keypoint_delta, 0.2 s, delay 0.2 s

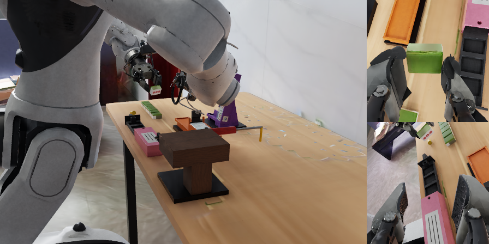R 0 246 1112, -31 21 93, 81 57 15, 50. L -108 301 1330, 47 52 -71, -85 7 -52, 34. Camera 442, 0 31 95, 100 0 0

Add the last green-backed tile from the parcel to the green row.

R522485455530524513516543480 L517496504507543545449547508
